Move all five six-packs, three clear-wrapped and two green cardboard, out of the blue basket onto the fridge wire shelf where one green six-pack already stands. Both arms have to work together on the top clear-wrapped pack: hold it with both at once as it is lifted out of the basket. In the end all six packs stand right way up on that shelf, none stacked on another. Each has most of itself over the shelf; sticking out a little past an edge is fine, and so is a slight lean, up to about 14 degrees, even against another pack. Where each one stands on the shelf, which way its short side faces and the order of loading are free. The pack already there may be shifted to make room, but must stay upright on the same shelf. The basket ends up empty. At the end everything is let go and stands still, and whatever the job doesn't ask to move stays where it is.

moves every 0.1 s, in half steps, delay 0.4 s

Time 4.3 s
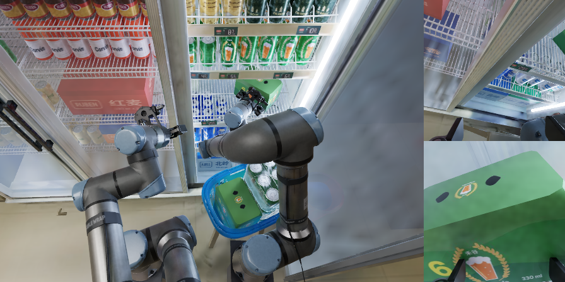C558 R557738460542547577573532440088 L467700377521579558590462519087

R545496553496470489500
R544496556498470490500
R542496556498470490500
R538496558498470490500
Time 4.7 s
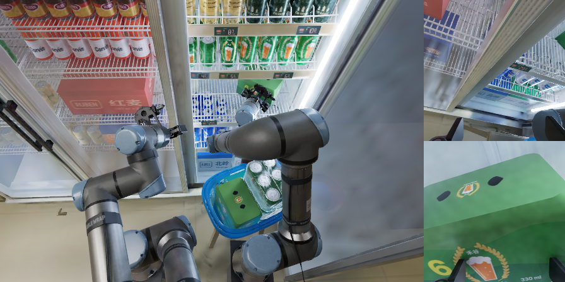C558 R563737466534547581582528450088 L467700377521579558590462519087

R537496559498470490500
R535498559497470488500
R535498561497470488500
R534498562497470488500
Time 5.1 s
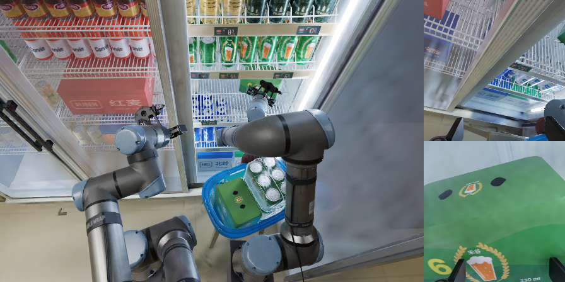C558 R568737473525547584589524460088 L467700377521579558590462519087

R532498563497470488500
R528498564498470490500
R526498565500470489500
R524500564500470489500
